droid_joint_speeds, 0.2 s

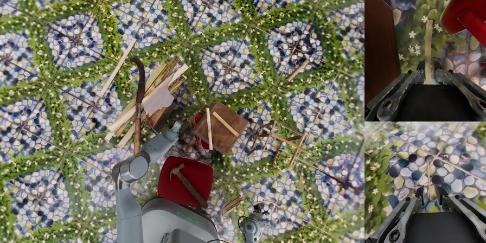R joints -88 57 21 93 76 0 53, 274 -483 69, 32 -47 -82, -83 -56 0, 28. L joints -9 -56 106 -60 -125 17 -10, 527 317 56, 26 -3 -97, -10 -100 0, 15. Camera 509 282 1317, 6 2 -100, 44 -90 1

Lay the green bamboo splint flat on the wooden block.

[0.00, 0.00, 0.00, 0.00, 0.00, 0.00, 0.00, 0.73, 0.04, 0.03, -0.09, 0.01, 0.05, 0.04, -0.02, 0.93]
